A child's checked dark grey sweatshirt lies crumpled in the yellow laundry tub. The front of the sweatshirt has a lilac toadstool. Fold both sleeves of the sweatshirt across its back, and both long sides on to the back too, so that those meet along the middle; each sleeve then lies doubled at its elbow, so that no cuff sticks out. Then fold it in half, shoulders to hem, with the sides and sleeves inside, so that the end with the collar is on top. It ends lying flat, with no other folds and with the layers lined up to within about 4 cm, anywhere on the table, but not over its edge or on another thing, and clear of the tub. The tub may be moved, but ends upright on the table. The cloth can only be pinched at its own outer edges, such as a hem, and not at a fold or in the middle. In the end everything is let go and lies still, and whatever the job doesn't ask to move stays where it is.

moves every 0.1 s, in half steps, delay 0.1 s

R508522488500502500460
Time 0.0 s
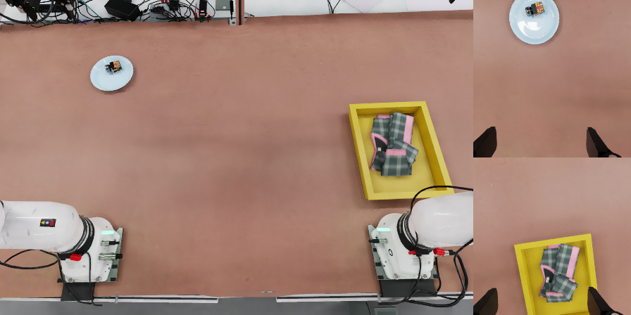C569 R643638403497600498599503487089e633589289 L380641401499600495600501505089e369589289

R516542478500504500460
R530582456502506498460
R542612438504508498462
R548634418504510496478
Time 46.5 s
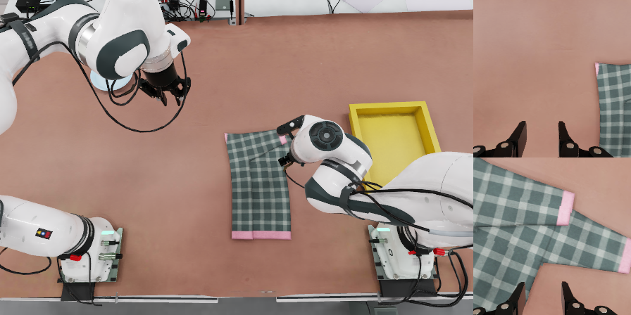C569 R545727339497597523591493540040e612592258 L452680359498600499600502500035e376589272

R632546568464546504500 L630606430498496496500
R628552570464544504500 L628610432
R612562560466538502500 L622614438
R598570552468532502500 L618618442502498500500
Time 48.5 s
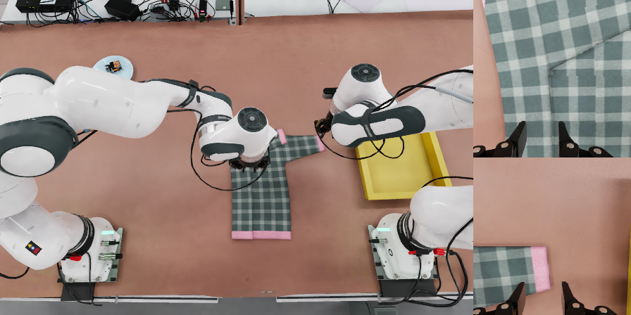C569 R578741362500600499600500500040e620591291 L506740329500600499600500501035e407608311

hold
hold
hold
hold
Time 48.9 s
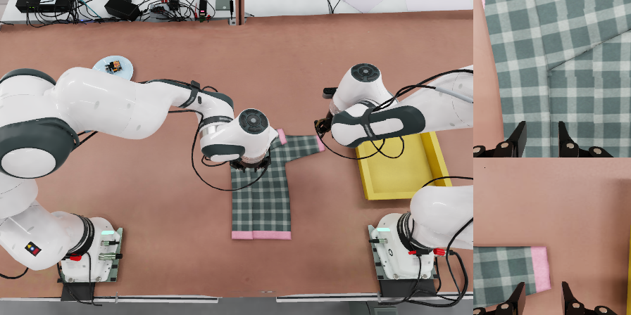C569 R578740362500600499600500500040e620591291 L506740329500600500600500501035e408608310

hold
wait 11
R502512506500496500500 L498512506
R500526512500494500500 L496526512498498500500
R498554518500490500500 L496556520498494500500
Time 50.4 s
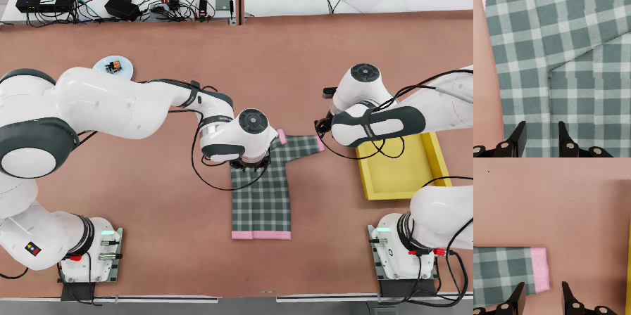C569 R579740362502600500600498502040e620591292 L506740330500600501600500501035e408609311

R490584520498488504500 L496584524498490498500
R478598514494490512500 L502594516498490498500
R466604506488494516500 L504594504496492498500
R464590502488498516500 L508574496
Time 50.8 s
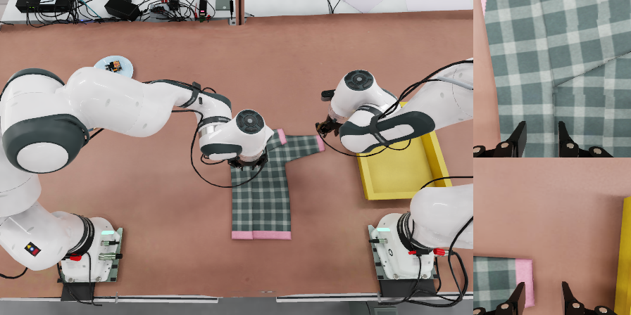C569 R582746365507600505599493508040e623593299 L504748333500600501600500505035e410612314

R466574502490500514500 L512552496
R468556502494500512500 L512534500
R472544500496500510500 L512522502
R476534500496502508500 L510516502
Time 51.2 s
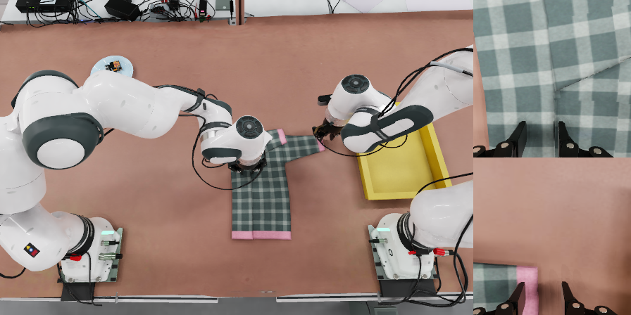C569 R581754365504600502599496510040e626597311 L504756332500600499600500506035e413616316

R478528500496502508500 L508512502
R480526500496502508500 L508512502
R482526500496500508500 L508512502
R482526498496502508460 L508512502500500500465
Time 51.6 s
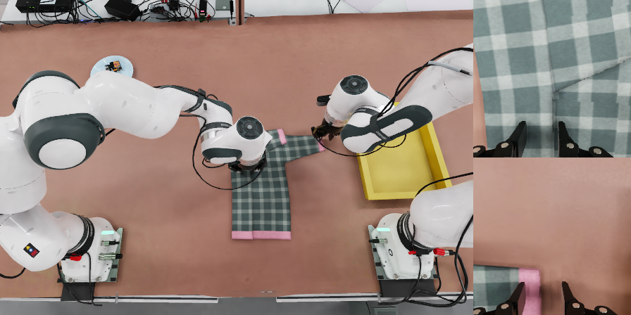C569 R580755365504600502599496509040e626598312 L504756333500600500600500506035e413616316

R482526498496500508460 L506510500500500500465
R484526496494502506463 L506508500500500500467
R486522494494500506480 L506512498500500498483
R490516496496500504489 L502510498500500500488
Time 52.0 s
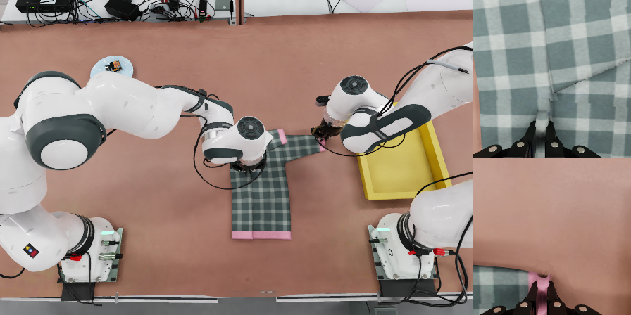C569 R579756366502600502600498509011e626598313 L505756333500600500600500506012e414616316

R492512494496500502489 L502508498500500500488
R492512494496500502489 L500508498498500500488
R492512494 L500508498
R494512492 L500508498
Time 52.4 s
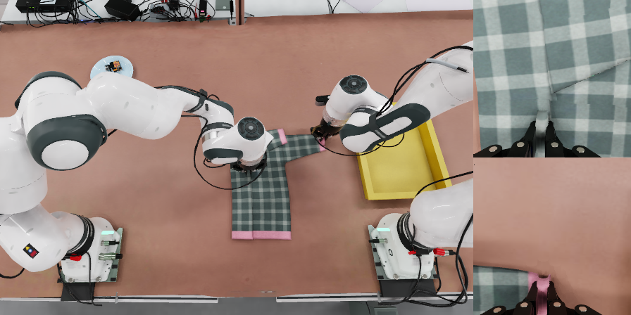C569 R578757366501600501600498509011e626599314 L505757333500600500600500506012e414617316

R496512490 L500508498
R498512488 L500508498
R498512488 L500508498
R498512488 L500508498
R498512488 L500508498
R498512488 L500508498
R498512488 L500508498
R498512488 L500508498
R498512488 L500508498
R498512488 L500508498
R498512488 L498492498
R498512488 L498476498
R498512488 L492446496498500498490
R498512488 L484414496498500496490
R498512488 L460392496498500486490
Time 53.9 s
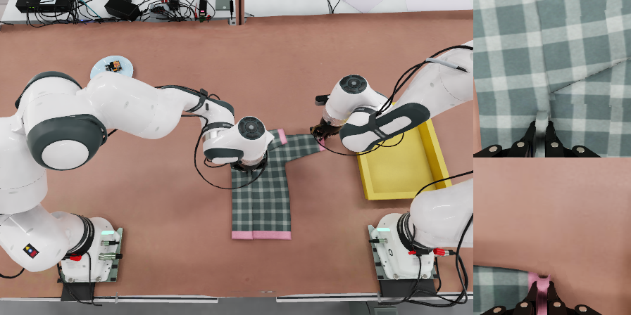C569 R578757367501600501600499509011e626599315 L506756333501600501600499506012e413616316

R498512488 L434378494498500480490
R496490488 L396392494500502464490
R496468488 L368410492502502452490
R488426486 L352452492504502444490
